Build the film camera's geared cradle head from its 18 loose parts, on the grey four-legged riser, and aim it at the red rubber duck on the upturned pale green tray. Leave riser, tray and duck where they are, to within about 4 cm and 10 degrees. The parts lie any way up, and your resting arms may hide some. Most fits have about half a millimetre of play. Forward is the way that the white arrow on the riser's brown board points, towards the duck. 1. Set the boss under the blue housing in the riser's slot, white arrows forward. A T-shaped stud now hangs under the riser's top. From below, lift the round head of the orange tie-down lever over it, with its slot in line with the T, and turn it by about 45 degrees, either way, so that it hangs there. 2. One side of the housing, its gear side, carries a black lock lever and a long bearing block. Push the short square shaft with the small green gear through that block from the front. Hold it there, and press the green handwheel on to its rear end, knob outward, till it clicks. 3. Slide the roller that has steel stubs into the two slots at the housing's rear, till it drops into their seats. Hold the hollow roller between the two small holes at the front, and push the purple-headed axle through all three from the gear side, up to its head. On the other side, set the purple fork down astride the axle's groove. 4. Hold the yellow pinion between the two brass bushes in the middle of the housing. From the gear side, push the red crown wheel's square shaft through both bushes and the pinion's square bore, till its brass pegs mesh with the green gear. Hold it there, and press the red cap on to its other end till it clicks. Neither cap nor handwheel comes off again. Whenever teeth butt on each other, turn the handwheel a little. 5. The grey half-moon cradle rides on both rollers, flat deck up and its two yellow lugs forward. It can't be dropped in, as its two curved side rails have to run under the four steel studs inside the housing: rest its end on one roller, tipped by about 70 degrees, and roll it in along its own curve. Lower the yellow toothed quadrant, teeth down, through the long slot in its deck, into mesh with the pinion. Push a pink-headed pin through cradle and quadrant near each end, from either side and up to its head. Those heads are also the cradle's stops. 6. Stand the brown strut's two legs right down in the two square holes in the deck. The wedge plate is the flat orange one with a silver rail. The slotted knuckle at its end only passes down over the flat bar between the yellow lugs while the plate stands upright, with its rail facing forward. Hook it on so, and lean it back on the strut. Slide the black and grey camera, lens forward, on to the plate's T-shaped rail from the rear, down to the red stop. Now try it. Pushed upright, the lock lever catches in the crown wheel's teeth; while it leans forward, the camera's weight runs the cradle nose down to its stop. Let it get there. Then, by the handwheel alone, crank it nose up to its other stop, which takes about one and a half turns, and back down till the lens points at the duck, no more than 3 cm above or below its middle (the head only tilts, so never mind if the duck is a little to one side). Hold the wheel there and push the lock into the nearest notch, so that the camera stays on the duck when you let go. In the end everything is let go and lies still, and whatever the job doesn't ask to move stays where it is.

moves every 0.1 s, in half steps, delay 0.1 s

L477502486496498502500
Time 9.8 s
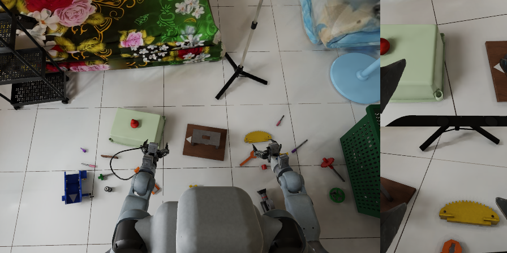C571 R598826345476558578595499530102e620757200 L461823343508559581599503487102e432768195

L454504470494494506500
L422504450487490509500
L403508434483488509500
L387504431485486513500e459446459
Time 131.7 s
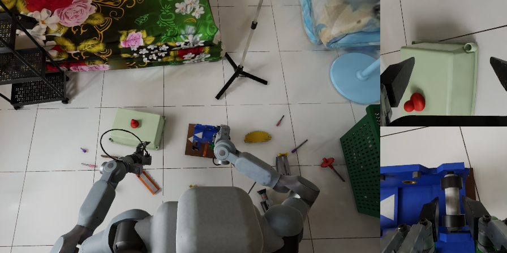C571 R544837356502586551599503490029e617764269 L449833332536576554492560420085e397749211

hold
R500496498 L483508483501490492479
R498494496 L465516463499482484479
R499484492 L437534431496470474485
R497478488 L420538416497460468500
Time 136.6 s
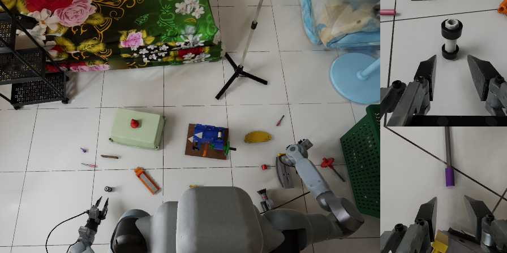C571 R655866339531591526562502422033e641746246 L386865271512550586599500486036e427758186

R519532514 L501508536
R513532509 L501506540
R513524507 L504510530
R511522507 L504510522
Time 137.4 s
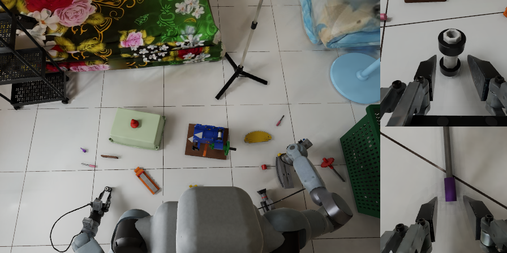C571 R659875342531591526561502421032e636752251 L388869281513550586599500486036e429764191

R504512502 L499506510
R502510502 L499506508
R504508502 L501506508
R500506504500498500468 L502504504498502500471
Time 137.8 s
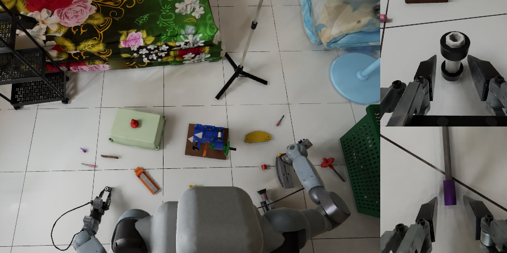C571 R660878342531591526561502421032e635753252 L388870283512550586599500486036e430765193

R500502502500498500467 L500504500498502500471
R500500502500500500479 L500500500500500502481e508506503
R500500502500500500487 L500500500500500502491e508506503
R500500502500500500487 L500500500500500500491
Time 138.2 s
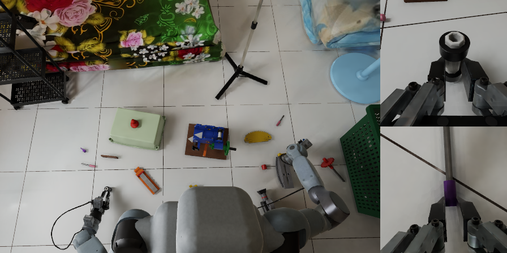C571 R660878342531591526562501421014e635754253 L388870283512550586599500486017e430766193

R498500500500500502487 L500500500500500500491
hold
hold
hold
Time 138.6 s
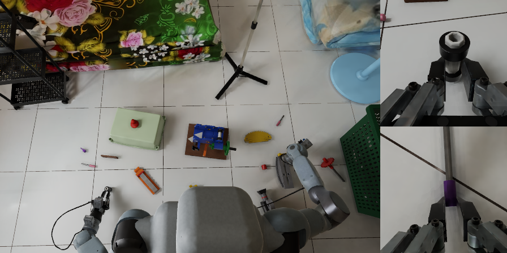C571 R660878342531591526562502422014e636753252 L388870283512550586599500486017e431765192

hold
R508484501 L500482500
R514468501 L500464500
R514440501 L534448521500520504490
R502424498 L569440539499538510490
R468408498504492502490 L596442562503550516490
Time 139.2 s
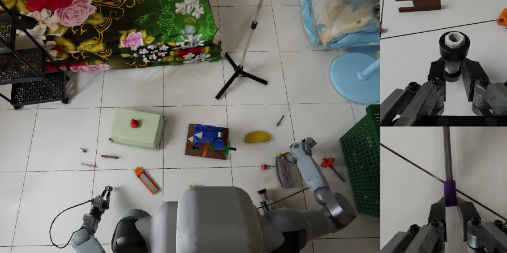C571 R662870342531592526561502421014e639748250 L392863285518552584598502478017e430762188

R440400491504486504490 L609452565504554520490
R413406485504480506490 L615456567506556523490
R399414484505480508490 L613456569510556525490
R387426479505478510490 L613458569514556527490
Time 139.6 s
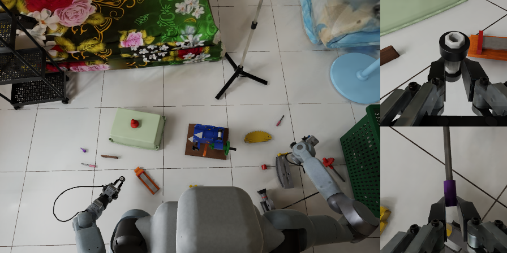C571 R651850340525592531568506427014e648735243 L413855297540555574581517443017e425759188

R385434477505478510490e520450471 L617458571516554529490
R379442477505478512490e514458475 L617458573520554530490
R378446474507480513490 L619456573524554530490
R379448477507480513490 L617458571526552530490
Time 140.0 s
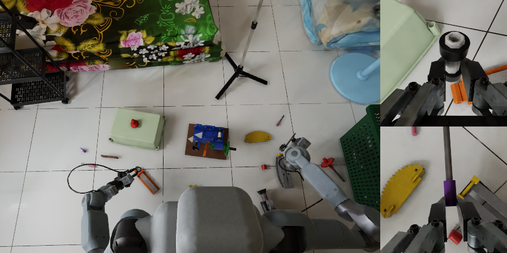C571 R628837336513592537577514438014e652724238 L435849310554558561547540421017e421760193

R376454472507478515490 L617458571528550530490e466508548
R374458474507480515490 L617458571532550531490e462506555
R374462472507480515490 L619460565532550533490
R374466472509480517490 L623462566534550531490
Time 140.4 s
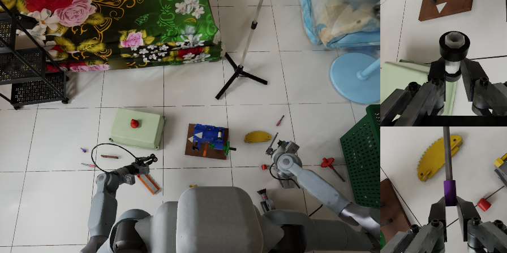C571 R600827330496590543584527452014e653719236 L459842325559562551499564423017e415763205

R374470470509480517490 L621458570538548529490e474514580
R374474470507482517490e489536485 L619460569538548527490e467508590
R368476472507484519490e485552481 L618466561538550529490
R370478474509484519490 L619466563540548527490
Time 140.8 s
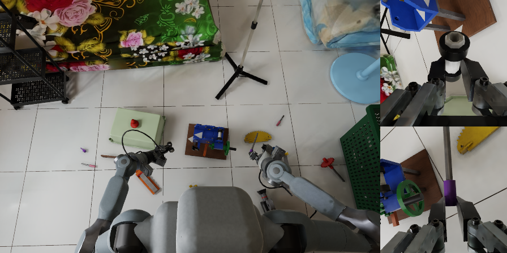C571 R578823326481586547585538464014e652723235 L479836338562562548464577446017e413766219

R372482472509484519490 L621466566540548525490e491508610
R370490470508484521490 L617468563540546525490e487498621
R368492474508484523490 L608476561542546527490
R370498474508486523490 L591492545531536518490
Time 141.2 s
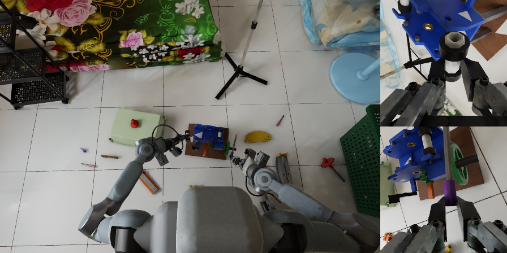C571 R552820321464580549583551477014e647735232 L502829352565561545437577488017e412769240

R371504476510488521490e448584476 L569506536521526512490e506492583
R376520474508490521490e440586473 L531520518510512507490e490482557
R376534470506490523490 L506526506502504504490
R394558476505492518490 L496520500
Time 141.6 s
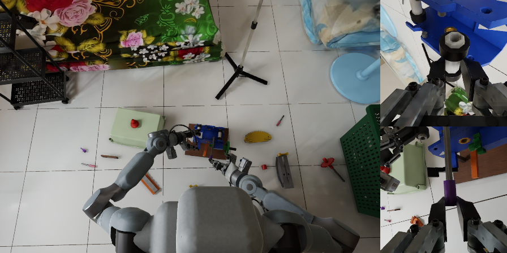C571 R522822316446567551574567490014e636753228 L514830359568559544431572508017e414768254

R409578481503494514490 L498510500
R446576498502496506490 Le485486517
R475568508500498502490 Le482482519
R491540517 L494504498
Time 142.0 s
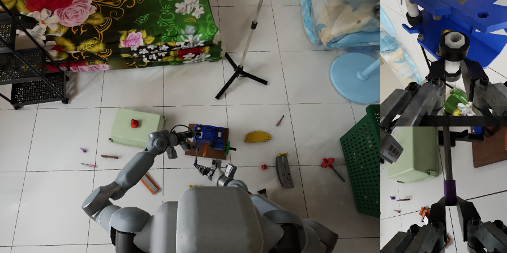C571 R509834314439562550569572494014e626762227 L514831359568559544431572508017e413767255

R493522513 L496504498
R495504510e488510497 L496504498
R498500506 L498502498
L496502500e493492508
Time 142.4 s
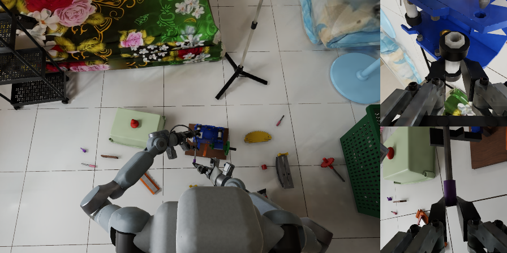C571 R508838316439562550569572494014e624765228 L514831359567560543431572508017e412766256

L496502500e493492508
L496502500
L498504498
L498504498
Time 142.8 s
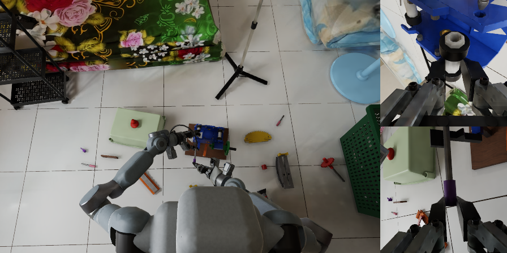C571 R508838316440562550569572494014e623765228 L514831359567560543431572508017e411765257

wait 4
L496506500
L496510500
L496510500
L498508498
L500508498e493490511
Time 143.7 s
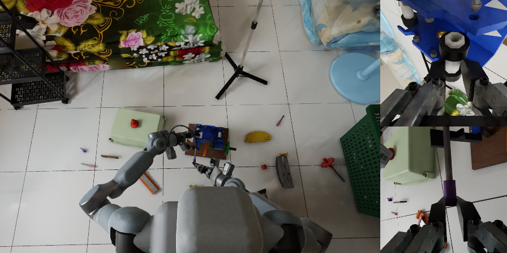C571 R508838316440562550569572494014e623765228 L513832359567560543431572508017e411765257

L500508498e491490513
L498508498
L500506500
L500510500
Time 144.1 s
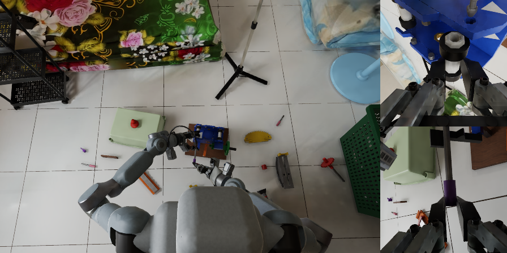C571 R508838316440562550569572494014e623765228 L513834358567560543431572508017e410764259

L500512500
L502512498
L504510498
L504512498e499496510
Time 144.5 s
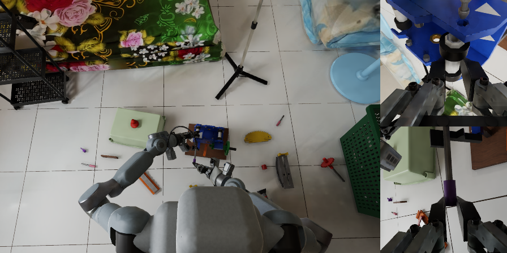C571 R508838316440562550569572494014e623765228 L512836359567560543431572508017e410764259

L504512498e499496510
L500512498
L498512500
L500508498
